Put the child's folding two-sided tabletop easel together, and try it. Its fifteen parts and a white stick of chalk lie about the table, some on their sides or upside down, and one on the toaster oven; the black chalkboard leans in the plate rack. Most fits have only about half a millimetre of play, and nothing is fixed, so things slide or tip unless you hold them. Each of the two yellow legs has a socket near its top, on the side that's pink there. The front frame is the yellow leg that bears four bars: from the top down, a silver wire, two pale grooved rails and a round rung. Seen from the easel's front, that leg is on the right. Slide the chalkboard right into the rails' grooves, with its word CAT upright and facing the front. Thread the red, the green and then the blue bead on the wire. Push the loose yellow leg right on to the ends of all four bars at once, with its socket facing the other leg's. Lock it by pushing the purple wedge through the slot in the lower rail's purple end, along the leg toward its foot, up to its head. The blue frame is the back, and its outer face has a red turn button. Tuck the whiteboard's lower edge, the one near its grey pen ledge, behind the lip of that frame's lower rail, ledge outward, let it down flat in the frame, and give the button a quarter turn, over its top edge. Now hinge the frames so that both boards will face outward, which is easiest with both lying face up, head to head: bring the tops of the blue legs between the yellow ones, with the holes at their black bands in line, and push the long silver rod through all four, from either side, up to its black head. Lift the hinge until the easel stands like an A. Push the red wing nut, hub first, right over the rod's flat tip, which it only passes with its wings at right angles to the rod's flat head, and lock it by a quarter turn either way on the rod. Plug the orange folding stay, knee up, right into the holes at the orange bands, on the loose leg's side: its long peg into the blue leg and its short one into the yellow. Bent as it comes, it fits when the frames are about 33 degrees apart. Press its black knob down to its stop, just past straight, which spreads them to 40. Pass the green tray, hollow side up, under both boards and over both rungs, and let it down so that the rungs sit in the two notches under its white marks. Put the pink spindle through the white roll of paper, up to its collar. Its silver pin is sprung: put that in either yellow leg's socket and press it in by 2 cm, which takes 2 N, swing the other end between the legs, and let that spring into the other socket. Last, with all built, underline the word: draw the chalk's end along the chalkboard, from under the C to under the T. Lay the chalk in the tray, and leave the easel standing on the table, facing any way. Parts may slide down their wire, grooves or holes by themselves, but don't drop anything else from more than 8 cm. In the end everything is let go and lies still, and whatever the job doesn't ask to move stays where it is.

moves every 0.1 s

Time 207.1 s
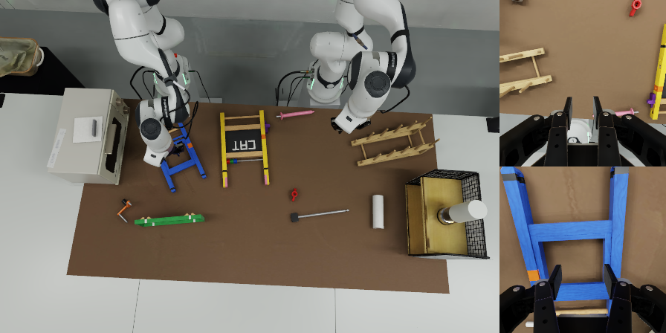C575 R415845356499600503408500462055e399722457 L585788364500600500400500497029e594725483

R471501497497496499500
R479497496496497499500
R483497495496497499500
R486497494496497499500
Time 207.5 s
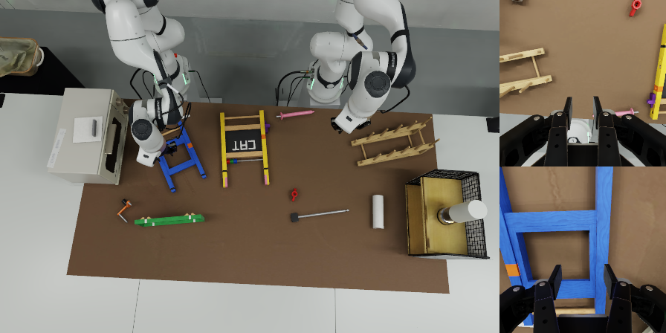C575 R407848357500600503409501459055e398722457 L585788364500600500400500497029e594725483

R487496494497497499500
R488496493497498500500
R490495493497498500500
R491495493496498499500
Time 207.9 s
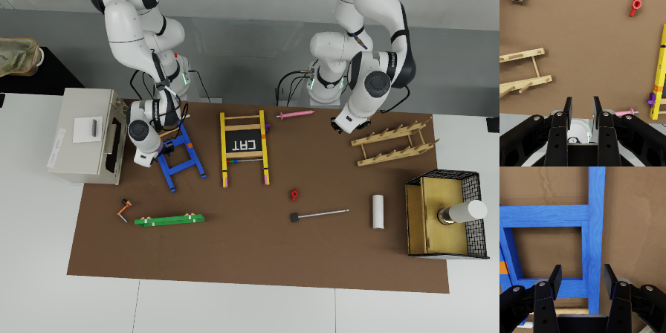C575 R404850357499600503409501458055e398722456 L585788364500600500400500497029e594725483

R490495493496498499500
R490495493496498499500
R492493493497498499500
R495492493497499499500
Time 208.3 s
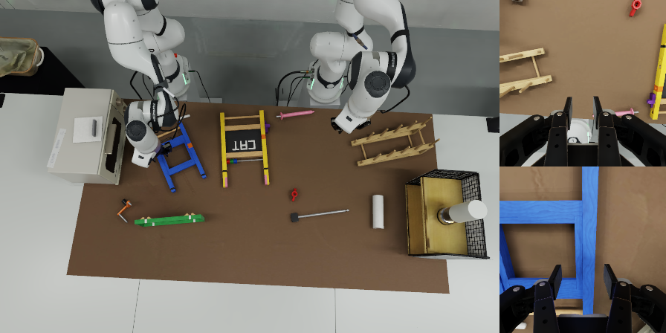C575 R401852357499600503410501457055e397722456 L585788364500600500400500497029e594725483

R498491493497499499500
R499490492496499499500
R500489492496499499500
R500489492496499499500
